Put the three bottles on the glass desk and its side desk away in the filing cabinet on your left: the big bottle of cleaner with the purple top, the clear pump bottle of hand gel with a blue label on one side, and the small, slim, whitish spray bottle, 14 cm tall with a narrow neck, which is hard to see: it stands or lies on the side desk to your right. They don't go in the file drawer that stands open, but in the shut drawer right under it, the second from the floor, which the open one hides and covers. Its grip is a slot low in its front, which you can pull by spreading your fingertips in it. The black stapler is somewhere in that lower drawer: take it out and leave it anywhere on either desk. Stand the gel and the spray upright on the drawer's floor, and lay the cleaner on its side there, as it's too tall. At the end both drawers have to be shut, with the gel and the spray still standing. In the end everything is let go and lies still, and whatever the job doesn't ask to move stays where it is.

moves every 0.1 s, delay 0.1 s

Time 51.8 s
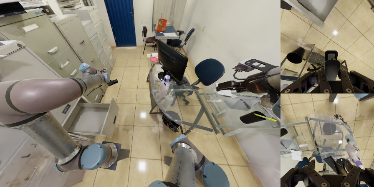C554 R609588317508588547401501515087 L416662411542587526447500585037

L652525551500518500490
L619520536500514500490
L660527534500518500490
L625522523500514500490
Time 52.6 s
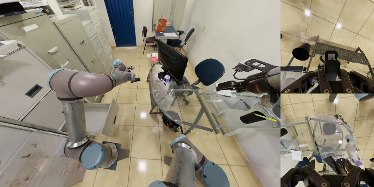C554 R609588317508588547401501515087 L481672428547587514471500596037

L645529486500515500490
L610523487500511500490
L627527477500513500490
L631528470500513500490
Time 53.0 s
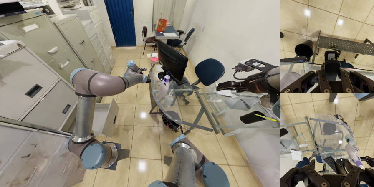C554 R609588317508588547401501515087 L512678427549587509482500598037

L604523474500511500490
L597522471500510499490
L574517476500508499490
L551513483500505499490
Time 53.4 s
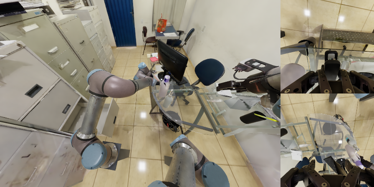C554 R609588317508588547401501515087 L539684420549587504491500600037

L532509489500503500490
L517505494
L508503497
L504502499
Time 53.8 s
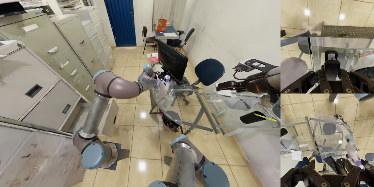C554 R609588317508588547401501515087 L549686417550587502495500600037

L502502500
L501502500
hold
hold
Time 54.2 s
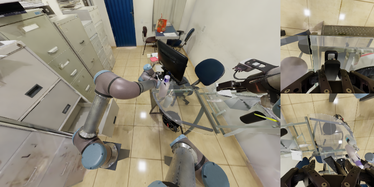C554 R609588317508588547401501515087 L550686417550587502495500600037

hold
L499501500
L499502500
L499503500
L499502500
L500503500
L500503500
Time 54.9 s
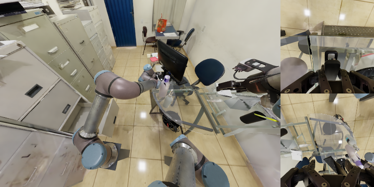C554 R609588317508588547401501515087 L550687417550587502495500600037

L500504500
L499504500
L499504500
L499504500
L499504500
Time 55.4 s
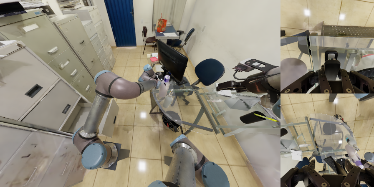C554 R609588317508588547401501515087 L550688417550587502495500600037

L499504500
L499504500
L499504500
L499504500
